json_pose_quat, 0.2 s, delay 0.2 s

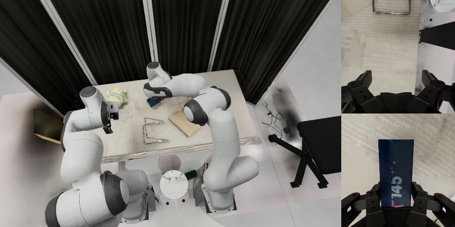R 626 59 82, -1 0 -100, -84 -54 1, 48. L 350 330 257, 0 0 -100, -100 -6 0, 85. Camera -160 20 1255, 48 -3 -88, -10 -100 -2
{"right": {"position": [0.626, 0.059, 0.082], "rotation": [0.002, 0.878, -0.479, -0.004], "gripper": 0.048}, "left": {"position": [0.350, 0.330, 0.257], "rotation": [0.001, 0.727, -0.687, 0.001], "gripper": 0.085}}

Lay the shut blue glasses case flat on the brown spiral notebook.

{"right": {"position": [0.592, 0.025, 0.090], "rotation": [0.000, 0.937, -0.349, -0.002], "gripper": 0.008}}
